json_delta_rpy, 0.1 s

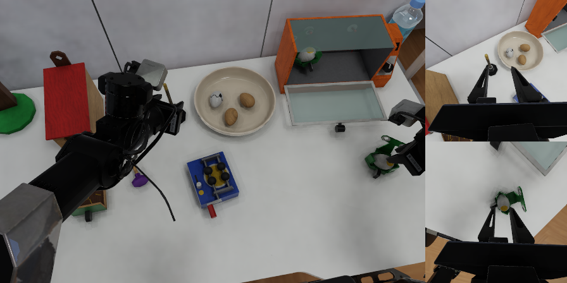R 276 -388 80, 31 12 -94, 47 -88 4, 30. L 446 75 153, 71 -43 -56, -52 -85 0, 48. Camera 82 49 673, 44 -8 -89, -18 -98 0

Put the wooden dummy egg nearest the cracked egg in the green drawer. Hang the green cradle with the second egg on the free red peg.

{"right": {"position": {"x": -2.7, "y": 2.6, "z": -1.8}, "rotation": {"roll": 0.2, "pitch": -3.6, "yaw": -6.1}, "grip": 0.29}, "left": {"position": {"x": 0.3, "y": -21.1, "z": -14.3}, "rotation": {"roll": 0.6, "pitch": 1.5, "yaw": 1.6}}}
